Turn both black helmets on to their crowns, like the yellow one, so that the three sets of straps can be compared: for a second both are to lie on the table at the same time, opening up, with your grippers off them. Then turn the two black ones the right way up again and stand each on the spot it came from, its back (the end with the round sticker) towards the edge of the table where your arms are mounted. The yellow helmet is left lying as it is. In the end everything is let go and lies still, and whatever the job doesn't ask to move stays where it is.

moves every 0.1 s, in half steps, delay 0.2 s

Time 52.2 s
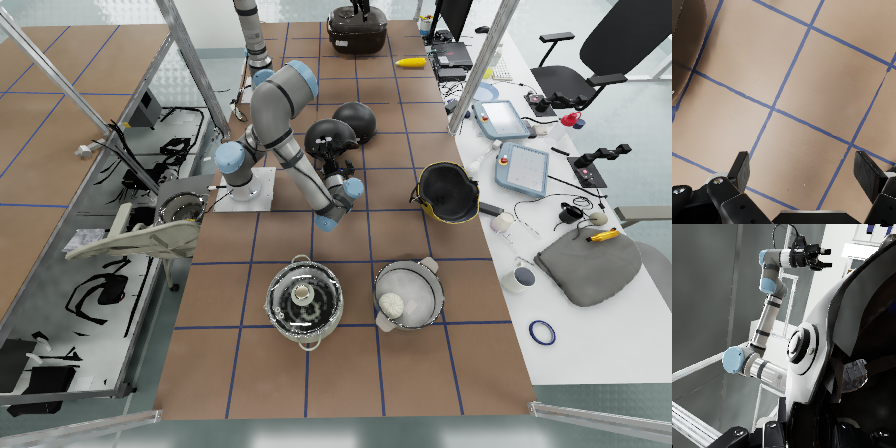C561 R486702468478465591522589539030 L533666637515599506542499409087

R523542403488500498490
R521542411486500498490
R520542415488500498490
R516536430488500500490
R514532442490500500490
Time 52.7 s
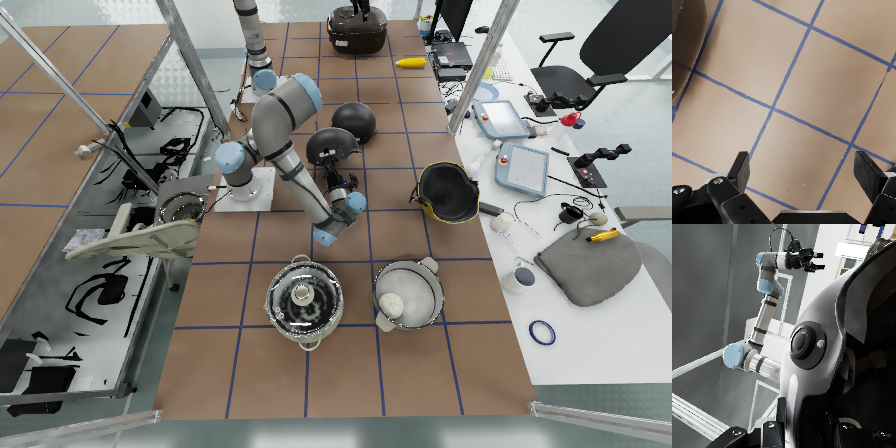C561 R489707454477470593522591535032 L533666637515599506542499409087

R509522458494500500490
R507516472
R501506472488500496524
R499500470478500491524
R493512462457492477540
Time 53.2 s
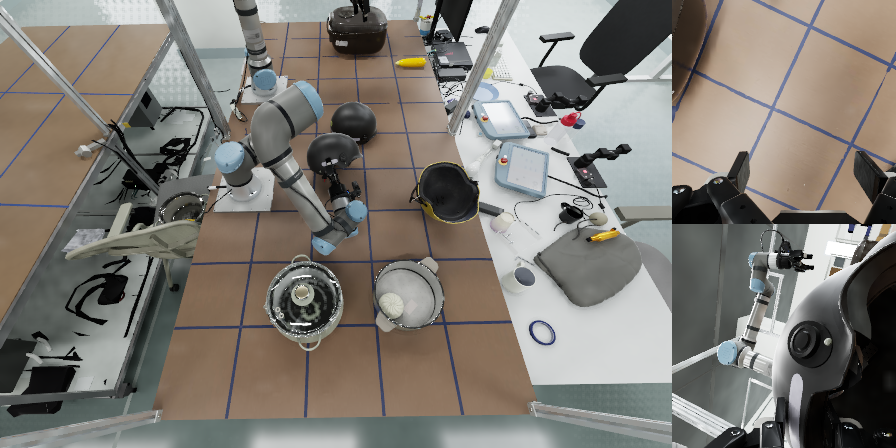C561 R491710447477474594523592531033 L533666637515599506542499409087

R489524454439482466540
R472552447432472438540
R458574439432462416539
R460606433439452398524
R466628427447442389515
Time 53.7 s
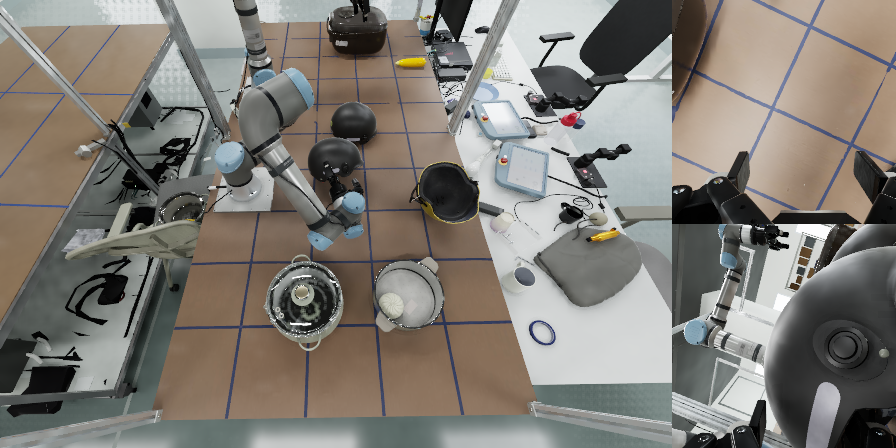C561 R488714441468504595539592509073 L533666637515599506542499409087

R480638427453440391515
R492642426459438397507
R500622432468446415500
R508602438474452431500
R512570448481466451500
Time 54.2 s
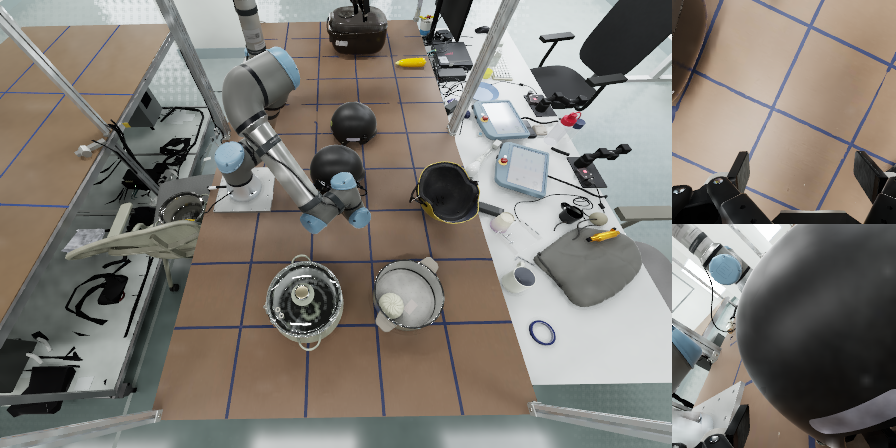C561 R484734430458549576580559507088 L533666637515599506542499409087

R515544456487476466500
R521510457493486480500
R525484453496492488500
R532456445498496494500
R536436439
